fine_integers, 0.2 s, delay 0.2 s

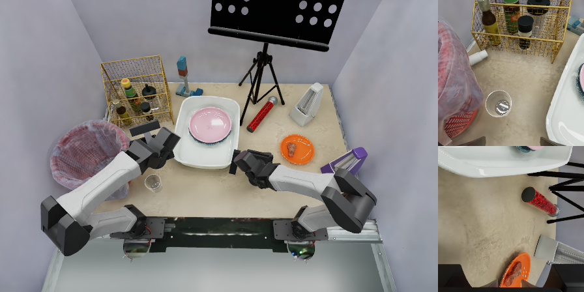R 268 -200 82, 78 -16 -61, 59 -17 79, 31. L 231 239 160, 64 35 -68, 42 -90 -7, 74. Camera -169 -5 954, 49 1 -87, 1 -100 0
26789,-19989,8219,18455,14373,7513,3113,23120,23889,15975,-26300,-5442,-11115,7363

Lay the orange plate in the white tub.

25587,-25113,7128,18825,11072,7425,3098,17392,23317,13717,-26035,-7333,-11021,7377
